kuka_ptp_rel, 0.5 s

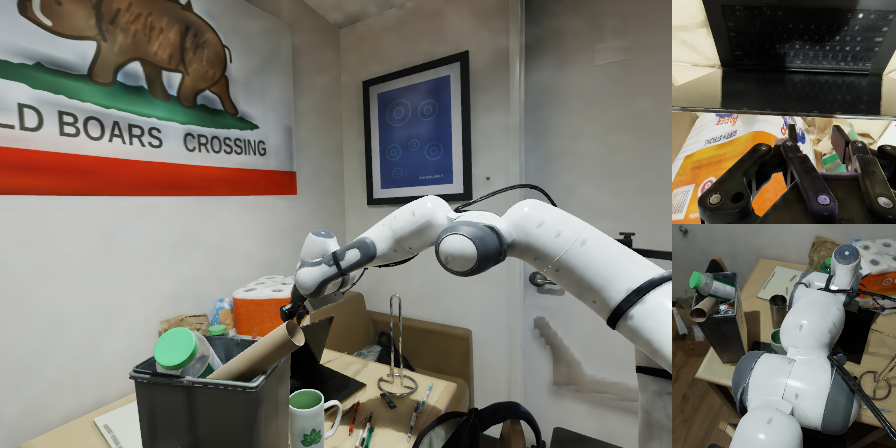R joints 4 53 -9 -66 6 146 -1, 879 -39 228, 47 -6 -88, 8 100 -2, 40. Camera 121 691 602, 61 -79 -5, -79 -61 -3

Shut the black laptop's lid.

PTP_REL {A1 1.53, A2 -9.51, A3 0.16, A4 -21.02, A5 0.21, A6 9.82, A7 -0.84}
GRIP(40.1)
